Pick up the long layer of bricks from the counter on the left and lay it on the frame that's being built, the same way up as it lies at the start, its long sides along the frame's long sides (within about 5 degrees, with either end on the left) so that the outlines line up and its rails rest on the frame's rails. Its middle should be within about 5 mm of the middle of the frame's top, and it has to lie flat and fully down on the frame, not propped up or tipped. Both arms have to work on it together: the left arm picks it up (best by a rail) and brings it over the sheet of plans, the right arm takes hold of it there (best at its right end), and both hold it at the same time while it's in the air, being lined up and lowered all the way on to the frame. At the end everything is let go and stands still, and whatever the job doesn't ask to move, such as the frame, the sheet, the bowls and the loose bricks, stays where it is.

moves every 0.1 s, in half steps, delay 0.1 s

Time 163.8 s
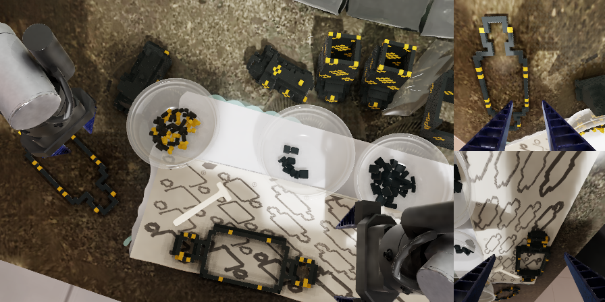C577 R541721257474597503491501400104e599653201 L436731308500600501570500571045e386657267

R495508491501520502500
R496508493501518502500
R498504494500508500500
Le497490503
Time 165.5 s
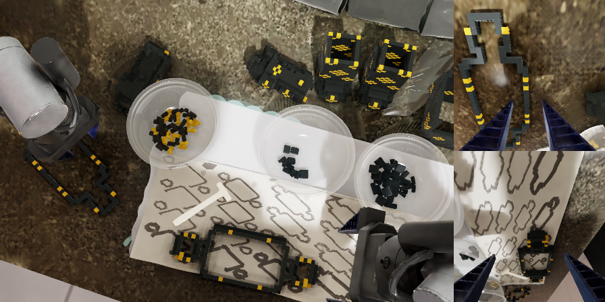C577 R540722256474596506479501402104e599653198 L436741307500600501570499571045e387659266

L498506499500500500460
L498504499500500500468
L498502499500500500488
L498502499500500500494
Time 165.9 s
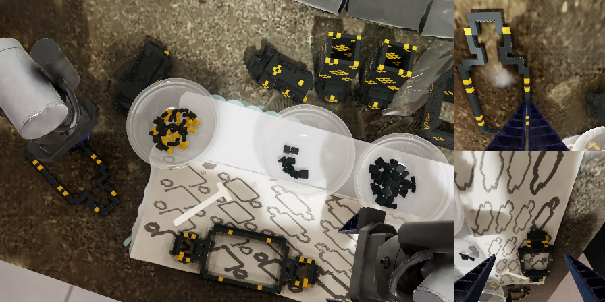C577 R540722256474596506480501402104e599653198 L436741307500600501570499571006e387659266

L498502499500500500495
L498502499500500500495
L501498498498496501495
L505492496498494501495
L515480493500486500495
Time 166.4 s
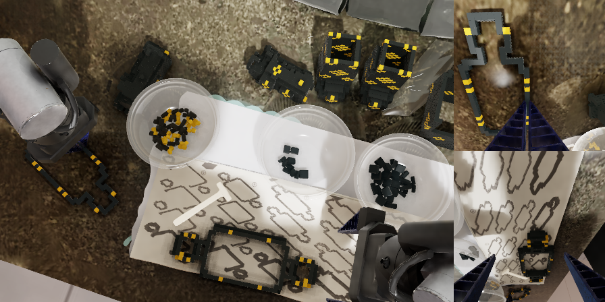C577 R540722256474596506480501402104e599653198 L435741307499600500568500573006e387659266

L523468493502480499495
L525458494502480499495
L525450492502478499495
L524448495502480499495
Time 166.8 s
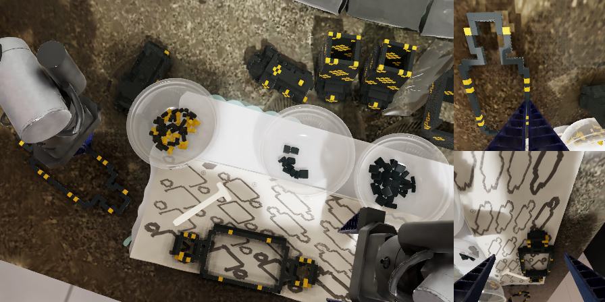C577 R540722256474596506480501402104e599653198 L440733304499600500555500583006e387658267

L520448496500486500495
L511468501500494500495
L505486503e495484506
Le495486504
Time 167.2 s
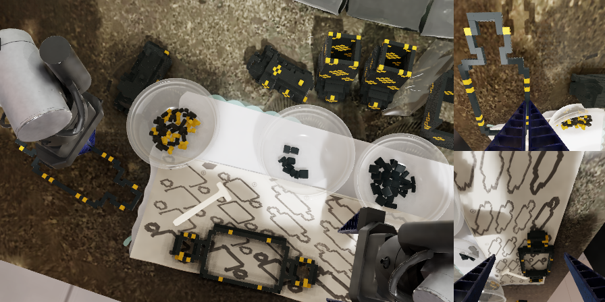C577 R540722256474596506480501402104e599653198 L442727304499600500550500587006e387656268

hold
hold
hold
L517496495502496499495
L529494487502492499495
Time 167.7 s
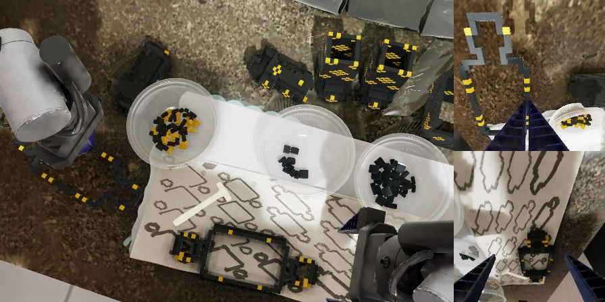C577 R540722256474596506480501402104e599653198 L443727304499600501548500588006e388656269

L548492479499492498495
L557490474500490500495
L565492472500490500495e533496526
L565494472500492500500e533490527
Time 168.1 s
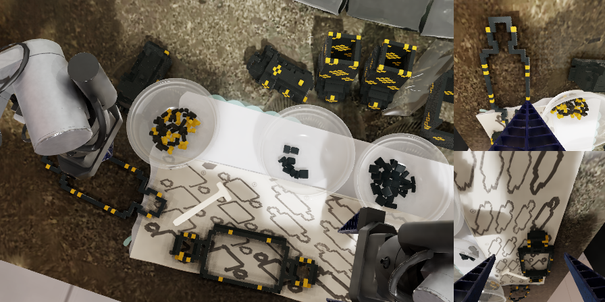C577 R540722256474596506480501402104e599653198 L454725298500600500541500591000e393658272

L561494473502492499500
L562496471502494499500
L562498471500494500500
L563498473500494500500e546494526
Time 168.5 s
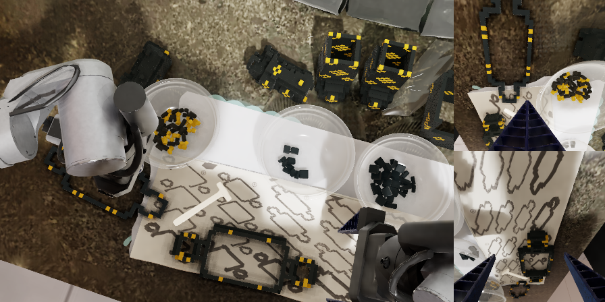C577 R540722256474596506480501402104e599653198 L466724293499600501535499594000e401658277

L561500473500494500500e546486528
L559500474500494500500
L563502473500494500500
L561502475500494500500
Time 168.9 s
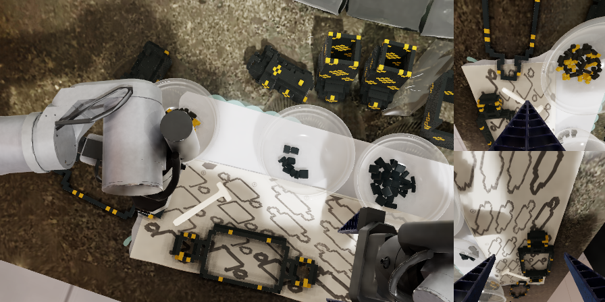C577 R540722256474596506480501402104e599653198 L479724287500600501530499596000e412658281

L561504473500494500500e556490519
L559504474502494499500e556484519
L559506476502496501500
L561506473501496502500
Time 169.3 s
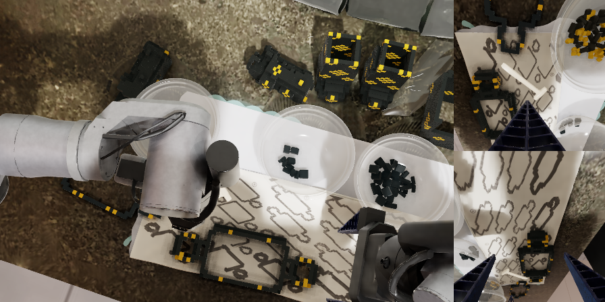C577 R540722256474596506480501402104e599653198 L492725281500600501525499597000e423658283

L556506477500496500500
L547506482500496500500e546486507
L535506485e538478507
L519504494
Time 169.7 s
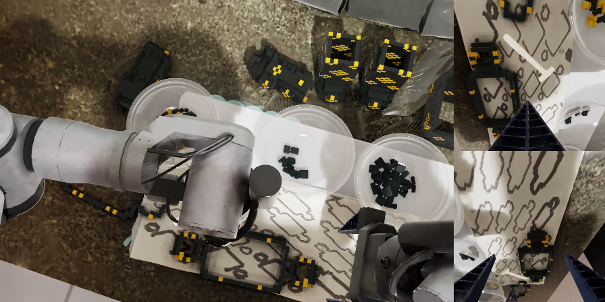C577 R540722256474596506480501402104e599653198 L501726276500600501523499597000e433658284

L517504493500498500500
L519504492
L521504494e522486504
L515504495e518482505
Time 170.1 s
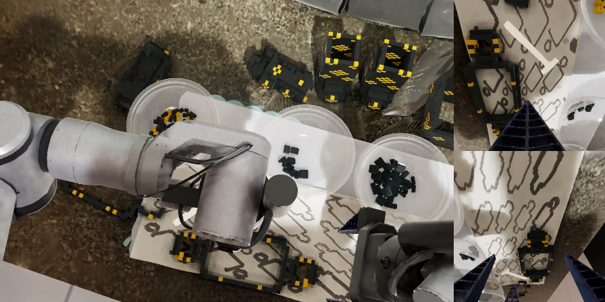C577 R540722256474596506480501402104e599653198 L505727275500600500522500598000e437657284

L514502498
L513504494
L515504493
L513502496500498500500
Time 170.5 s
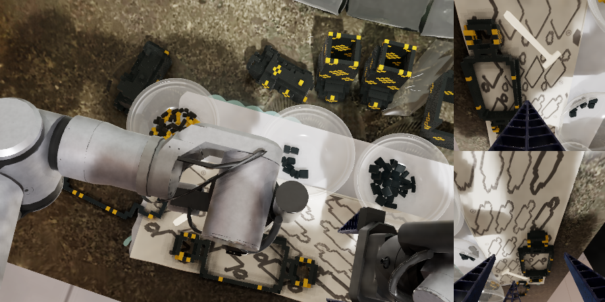C577 R540722256474596506480501402104e599653198 L507728273500600501522499598000e440655284

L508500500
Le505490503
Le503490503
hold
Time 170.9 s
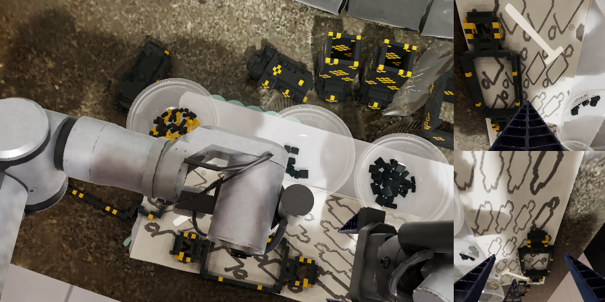C577 R540722256474596506480501402104e599653198 L509728273500600501521499598000e441655284

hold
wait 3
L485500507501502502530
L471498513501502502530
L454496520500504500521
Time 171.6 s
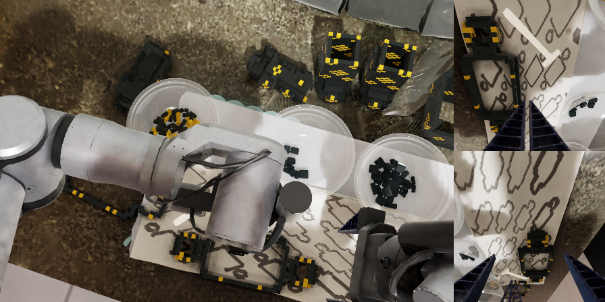C577 R540722256474596506480501402104e599653198 L506728275499600501521499598025e437653285

L444496521499506498505
L442494524499506498500
L442496522500508500500
L442496524500508500500
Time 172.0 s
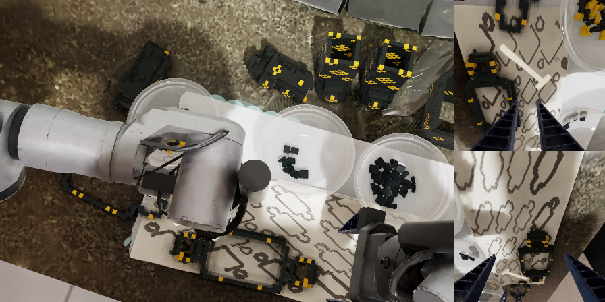C577 R540722256474596506480501402104e599653198 L494727281499600502526499597029e426651286

L442496522498506501500
L442498524499506498500
L442498524
L442500522500506500500
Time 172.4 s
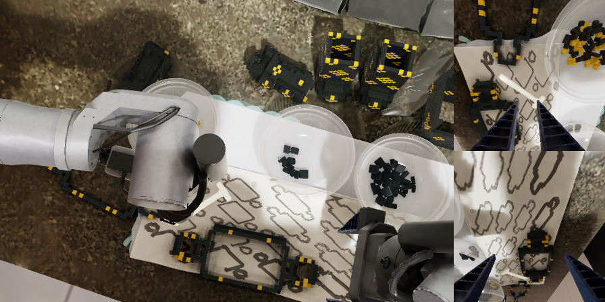C577 R540722256474596506480501402104e599653198 L481726286499600501530499595029e414648285

L444500523498508501500
L442502524498506501500
L441502526500504500500
L442504524500506500500e449496478
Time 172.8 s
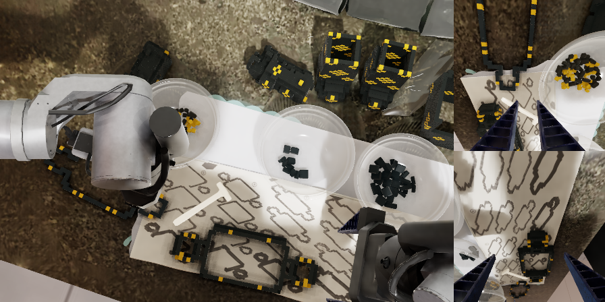C577 R540722256474596506480501402104e599653198 L469727292499600501534499594029e403645282

L442506524499508498500e453498477
L467506514
L469506514
L469506516500504500500
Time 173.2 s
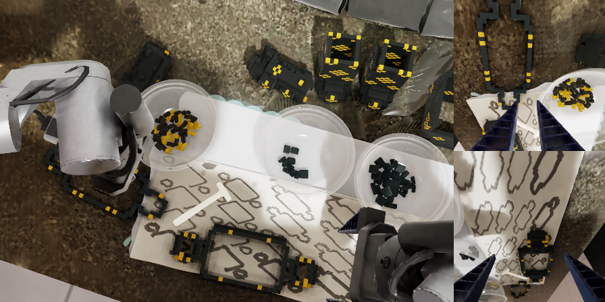C577 R540722256474596506480501402104e599653198 L461728295500600501538499592029e396644279

L462508518501504502500
L481506508
L485506507500502500500
L484506509
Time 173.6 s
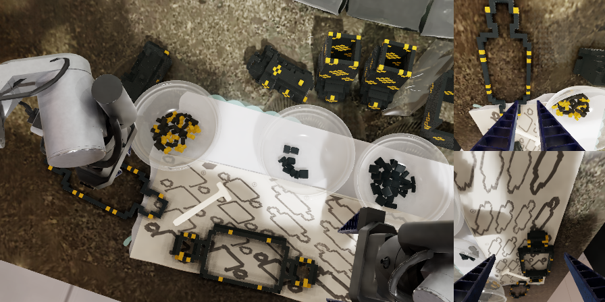C577 R540722256474596506480501402104e599653198 L455729298499600501541499591029e393643277

L482508510500502500500
L485506507
L487506506500504500500
L487506506
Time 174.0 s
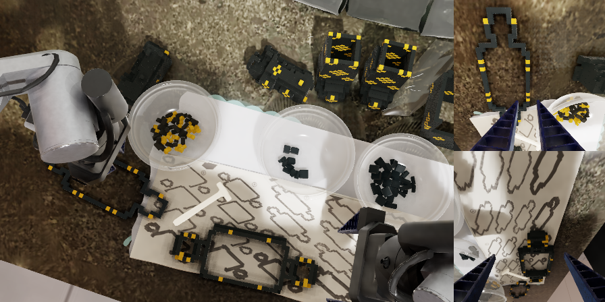C577 R540722256474596506480501402104e599653198 L452730299499600501542499591029e391642276

L489506505
L489506505498502501500
L494504502
hold
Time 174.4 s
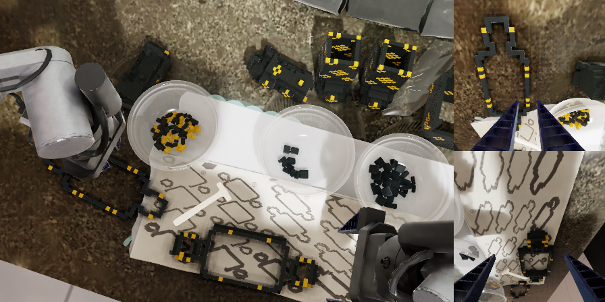C577 R540722256474596506480501402104e599653198 L450731301499600501543500590029e391642276

hold
hold
L492516502500500500492
L485530507500500500492
L485540505500500500495
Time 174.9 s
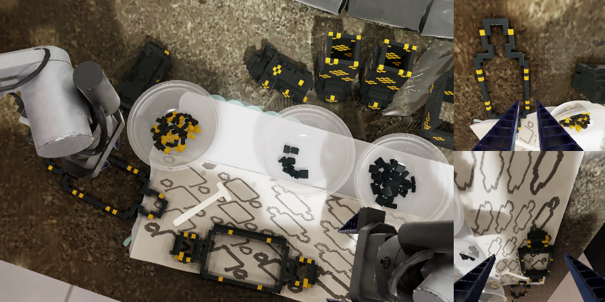C577 R540722256474596506480501402104e599653198 L449734301499600501543500590023e390643275

L490540501
L494532500
L498522499
L500514500
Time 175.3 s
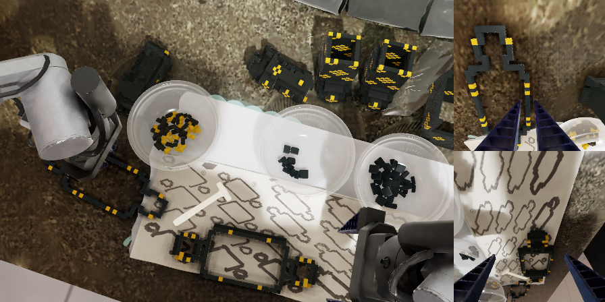C577 R540722256474596506480501402104e599653198 L448740302499600501543499590022e390646275

L500510500
L500504500500500500477
L499502498500500500477
L500502500500500500490
